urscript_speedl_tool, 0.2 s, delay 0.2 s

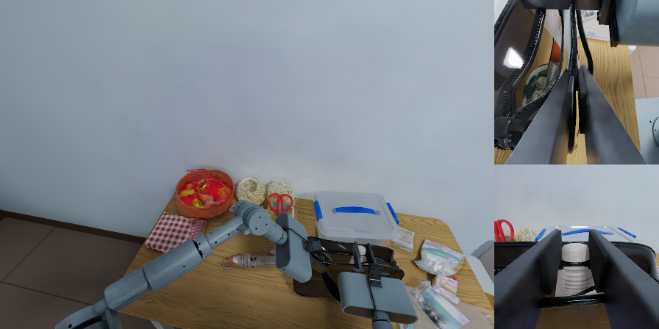R 324 620 364, 16 7 99, 99 -1 -16, 27. L 206 643 323, 70 71 -8, -8 -2 -100, 3. Base. Camera 823, 0 64 77, 100 1 0

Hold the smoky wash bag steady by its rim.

speedl(in_tool([-0.013, -0.036, -0.014, 0.05, -0.58, 0.18]), a=5) # right
rq_move(189) # right
speedl(in_tool([0.000, 0.000, 0.000, 0.00, 0.00, 0.00]), a=5) # left
rq_move(254) # left
set_base([0.000, 0.000, 0.00])
